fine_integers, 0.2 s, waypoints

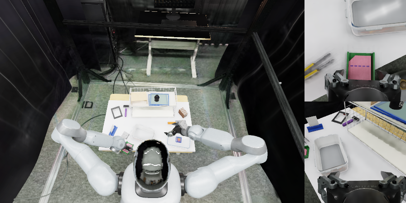R 460 -128 160, 44 53 -72, 77 -64 0, 98. L 345 199 17, 22 -10 -97, -45 -89 -1, 82. Camera -140 5 1406, 57 0 -82, 1 -100 1
45967,-12779,15993,-24069,-11223,-9647,9827,34536,19888,1669,29883,-7184,3774,8208

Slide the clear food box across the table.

46782,-10163,14774,-23514,-11820,-9493,8178,34707,19990,3874,29878,-7185,3779,8268
